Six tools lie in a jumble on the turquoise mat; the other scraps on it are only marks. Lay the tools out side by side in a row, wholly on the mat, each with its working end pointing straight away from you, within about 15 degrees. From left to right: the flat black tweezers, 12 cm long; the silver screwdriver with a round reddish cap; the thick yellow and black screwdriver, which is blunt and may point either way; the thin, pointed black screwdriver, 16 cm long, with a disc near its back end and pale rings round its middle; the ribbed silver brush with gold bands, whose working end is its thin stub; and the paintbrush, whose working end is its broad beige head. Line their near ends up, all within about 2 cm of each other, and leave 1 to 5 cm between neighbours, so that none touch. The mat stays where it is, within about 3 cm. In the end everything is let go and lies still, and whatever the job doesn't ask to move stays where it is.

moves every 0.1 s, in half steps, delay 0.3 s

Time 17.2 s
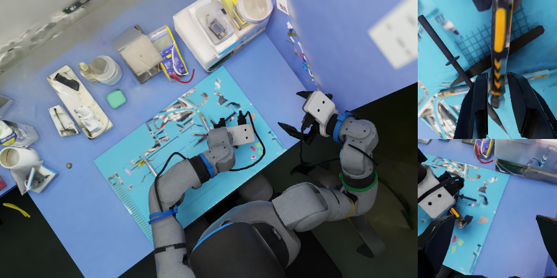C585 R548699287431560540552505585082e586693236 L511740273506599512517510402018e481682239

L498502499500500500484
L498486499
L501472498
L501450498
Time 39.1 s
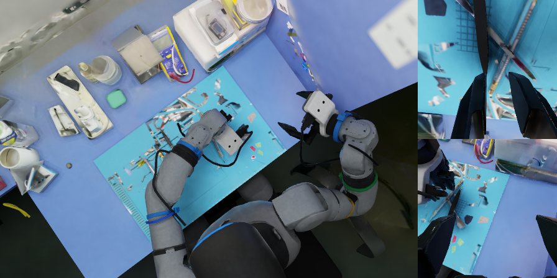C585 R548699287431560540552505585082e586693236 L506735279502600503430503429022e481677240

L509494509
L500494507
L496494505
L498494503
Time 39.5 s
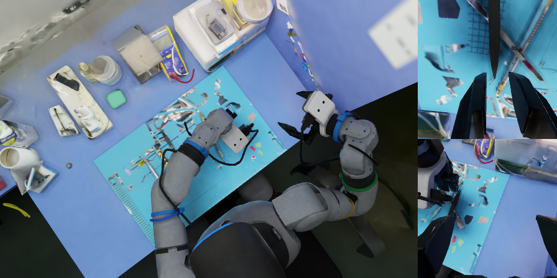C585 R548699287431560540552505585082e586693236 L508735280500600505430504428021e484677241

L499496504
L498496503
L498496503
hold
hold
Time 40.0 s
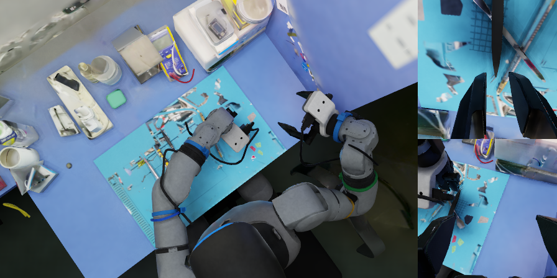C585 R548699287431560540552505585082e586693236 L508735281500600506431504427021e484676241

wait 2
L500524500
L500544500501502498500
L497540500
L494534501
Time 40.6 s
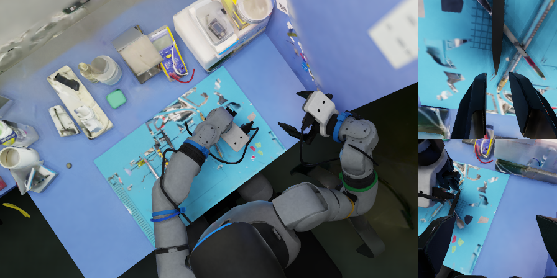C585 R548699287431560540552505585082e586693236 L508735281500600506432504427021e485677241

L497534500
L498526499
L497514500
L498506499
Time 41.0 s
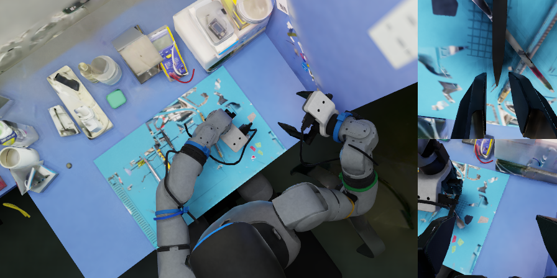C585 R548699287431560540552505585082e586693236 L508741281501600507431505428021e486680240

L497506498
L502504497497502500479
L501504496499502502479
L498504499499500502491
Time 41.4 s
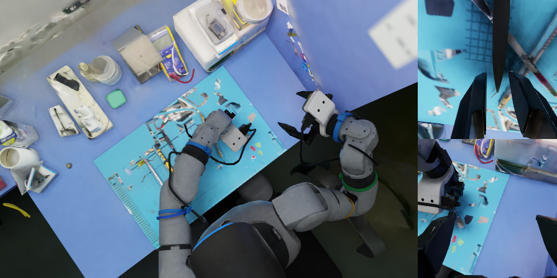C585 R548699287431560540552505585082e586693236 L508743281500600507431505427021e488681240

L500504497500500500492
L498502499499500502492
L502502497498502499492
L497492498
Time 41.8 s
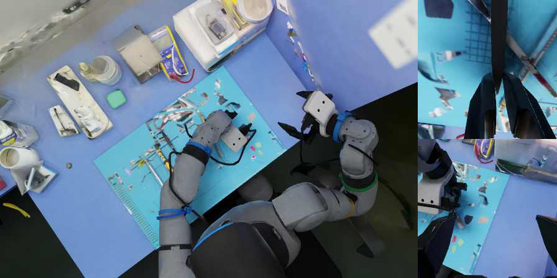C585 R548699287431560540552505585082e586693236 L508743281500600507431505428009e488682240

L501482498
L504464498
L506450502
L506462502
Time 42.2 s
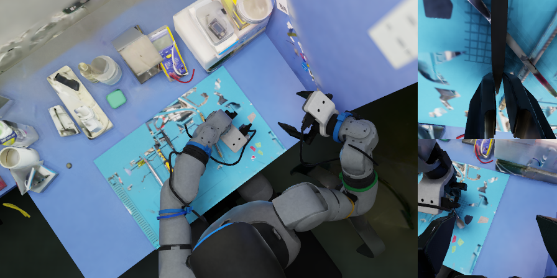C585 R548699287431560540552505585082e586693236 L508743281500600507430504429009e488681240

L510480500
L506492502
L505492504
L502492504
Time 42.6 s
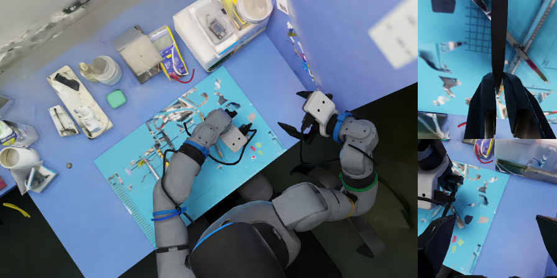C585 R548699287431560540552505585082e586693236 L507737281499600506430504429009e485678240

L502492504
L502494504
L500498503
hold
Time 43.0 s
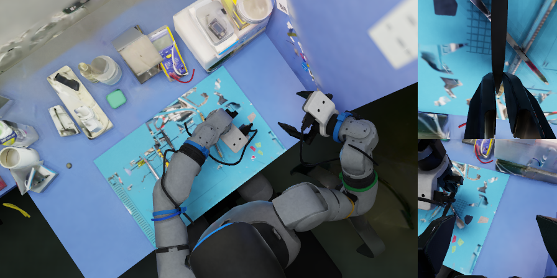C585 R548699287431560540552505585082e586693236 L508737281500600506430504429009e485678240

hold
L479500488500502503492
L456500476
L442500461499508504492
L436502459499510504492
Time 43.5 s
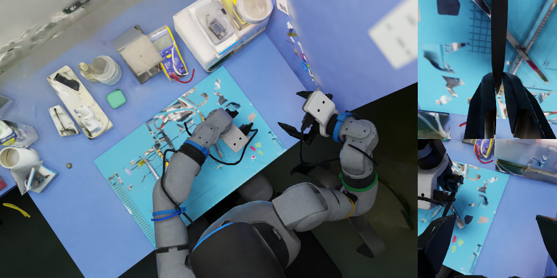C585 R548699287431560540552505585082e586693236 L507736281500600506430505428009e483677240

L444502454499514504492
L440502457500512503492
L439502458500512503492
L436500459500512503492
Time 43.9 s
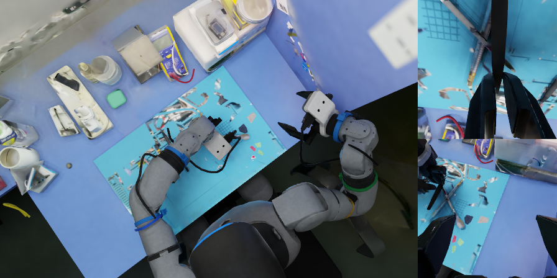C585 R548699287431560540552505585082e586693236 L495736275498600505430502429009e471675237

L439500458500512503492
L437500457502512504492
L437500457502512504492
L439500458502512504492
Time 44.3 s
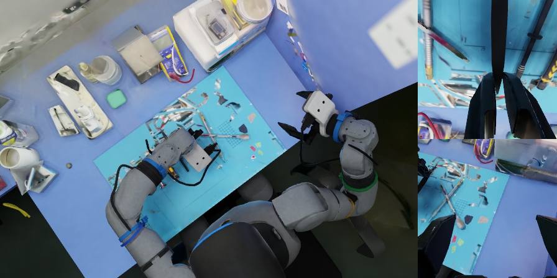C585 R548699287431560540552505585082e586693236 L483736268496600506427501432009e460673231

L441500459503512502492
L436500459503512502492
L439500458503514502492
L439500458502514504492e474496444
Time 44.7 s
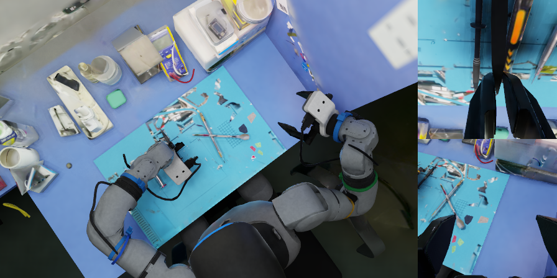C585 R548699287431560540552505585082e586693236 L471736260494600507424500435009e452670222

L441504462503512502492e479502450
L449508468503510502492
L462508477502508501492
L476518485
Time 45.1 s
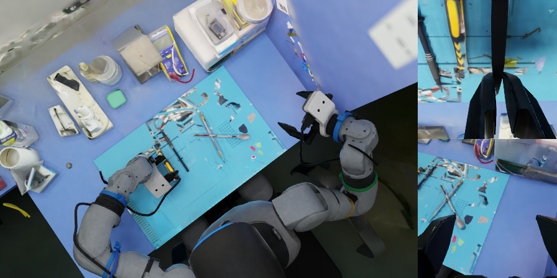C585 R548699287431560540552505585082e586693236 L458736253492599509421499439009e446668213

L484528488
L488530489
L491526491500502500492
L493522493
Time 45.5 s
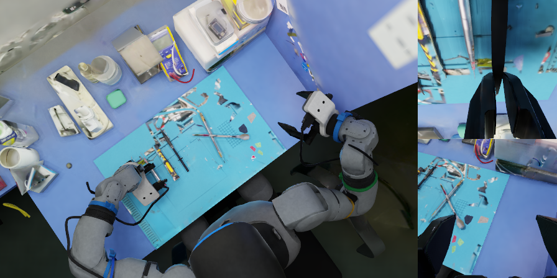C585 R548699287431560540552505585082e586693236 L453737249493599510419500442009e445668208

L496516495
L498516496
L500518497
L498522496
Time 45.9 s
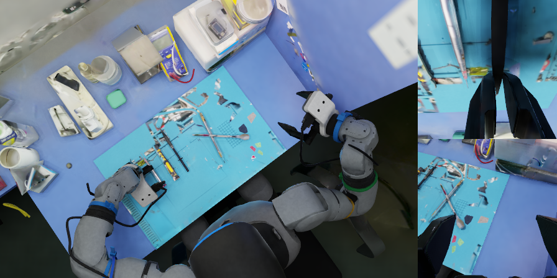C585 R548699287431560540552505585082e586693236 L451741248493599510418500443009e445670208

L500516497
L498510496
L500506497
L501506496
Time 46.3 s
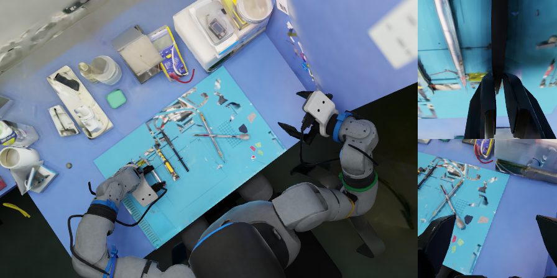C585 R548699287431560540552505585082e586693236 L451743248493599510418500443009e445671209

L501506496
L501504496
L499504494
L501504496
L501504496
L498502496
L500502497
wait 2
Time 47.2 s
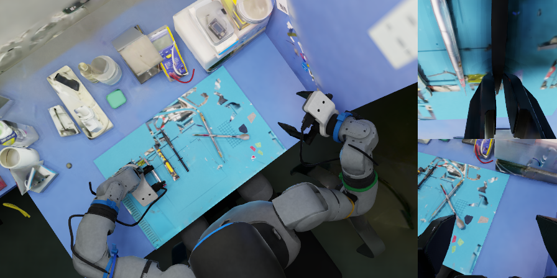C585 R548699287431560540552505585082e586693236 L451744248493599511418500443009e445672209

L501500498500500500514
L501500498500500500514
L499488502502500501511
L498474506
L500454507
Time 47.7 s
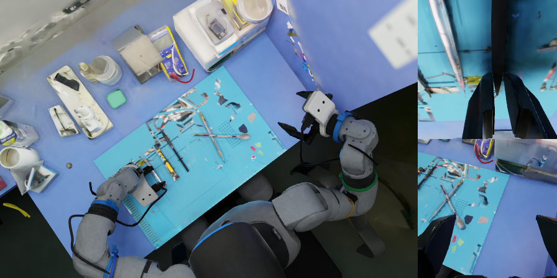C585 R548699287431560540552505585082e586693236 L451745248493599510418500443015e445672209

L503440510
L506436509502500497512
L506438509502500497512
L505458506501500498508
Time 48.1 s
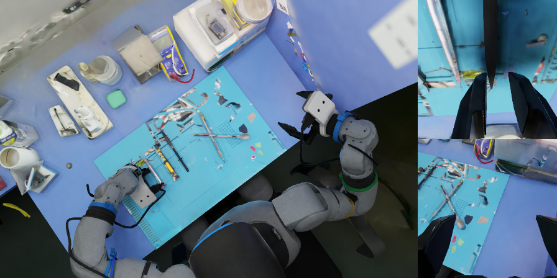C585 R548699287431560540552505585082e586693236 L450740247491599510418498442021e444670207

L507478507
L505490506
L503492510
L503492510
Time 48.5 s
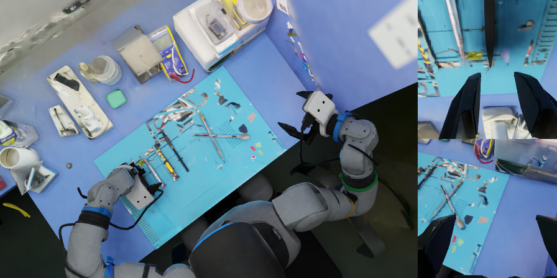C585 R548699287431560540552505585082e586693236 L450732247492599509418498442033e444665206

L503492510
L504494508
L502496504
hold
hold
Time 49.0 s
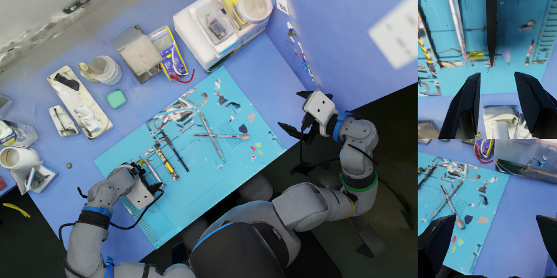C585 R548699287431560540552505585082e586693236 L450732248492599510418499442033e444665206

hold
L504500505501498498500e500500503
L516500519503494492500e503504512
L535502537506488485500e506508526
L553502556508480479500e511512540
L571504569508472471500e516516549
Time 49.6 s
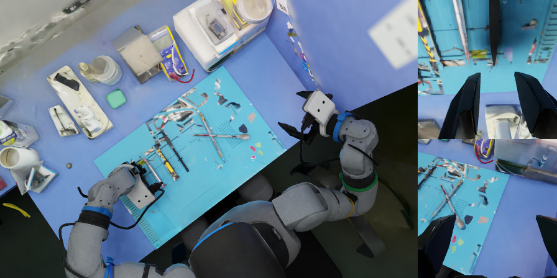C585 R548699287431560540552505585082e586693236 L451731249493599510418500443033e444665207

L585506577506464465500e523520556
L596504579503456462500e530524561
L605504576498450459500e537524561
L616502569492448457500e546526563
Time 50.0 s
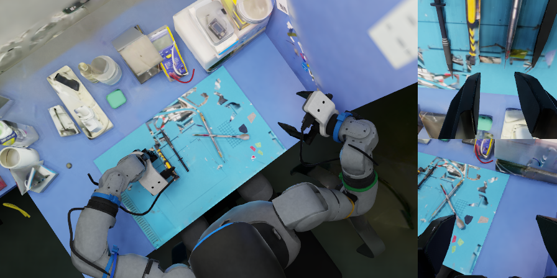C585 R548699287431560540552505585082e586693236 L463732259505599514425513435033e447667214

L615504559485446457500e551526559
L622504546479448458500e557528554
L621506531472450460500e561526549
L617506516466454465500e561524542
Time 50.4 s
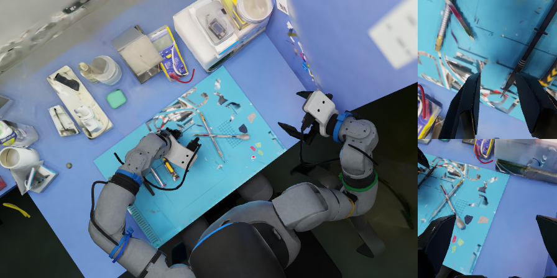C585 R548699287431560540552505585082e586693236 L483733271525596515449526418033e454671226

L604506504464458471500e558520532
L592504493464464474500e553518526
L574504487467470481500e544514517
L558504488473478486500e535510513
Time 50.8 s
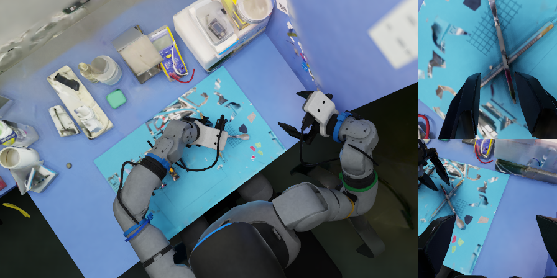C585 R548699287431560540552505585082e586693236 L506734276543590508478519404033e465676234

L536502491481484491500e523508506
L516502495491492496500e509504501
L504502498
hold
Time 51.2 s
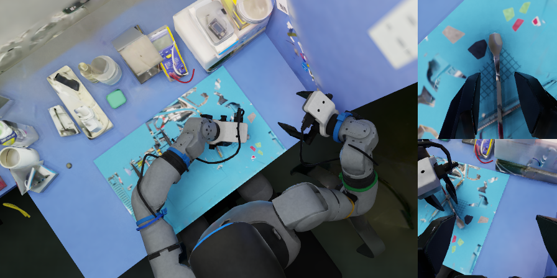C585 R548699287431560540552505585082e586693236 L520734274552585500494503400033e473678238

hold
hold
L500526500
L500546500497498500500
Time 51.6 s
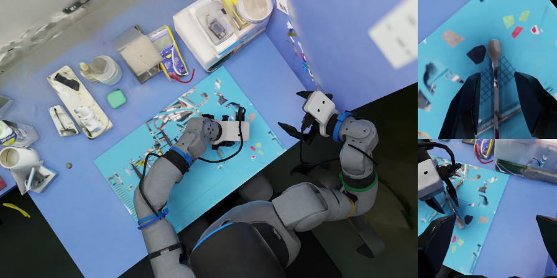C585 R548699287431560540552505585082e586693236 L521734273553585499497501400033e474679238

L499540502
L492534504
L493534503
L496528499
L496514499
